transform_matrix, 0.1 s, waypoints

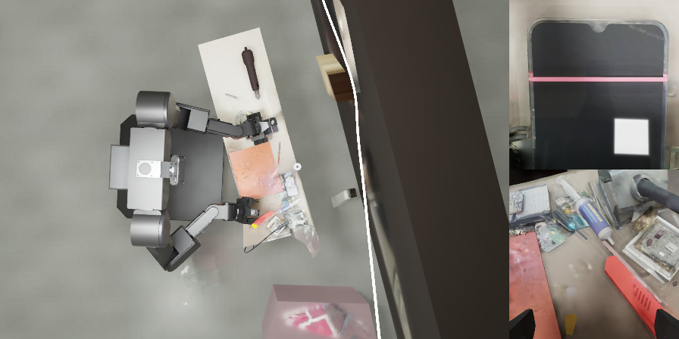R 485 -165 119, 74 1 -67, 1 -100 0, 71. L 494 208 15, 33 12 -94, 33 -95 -1, 95. Base. Camera 413 13 2005, 3 0 -100, 100 5 3
right matrix: 0.668 0.007 0.744 0.485 0.005 -1.000 0.006 -0.165 0.744 -0.001 -0.668 0.119; gripper: 0.071
left matrix: 0.885 0.325 0.333 0.494 0.302 -0.946 0.119 0.208 0.353 -0.005 -0.935 0.015; gripper: 0.095
base: 0.000 0.000 0.000

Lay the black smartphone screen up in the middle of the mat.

right matrix: 0.667 0.008 0.745 0.485 -0.004 -1.000 0.014 -0.165 0.745 -0.013 -0.667 0.119
left matrix: 0.888 0.314 0.336 0.494 0.294 -0.949 0.111 0.207 0.354 0.000 -0.935 0.014; gripper: 0.059
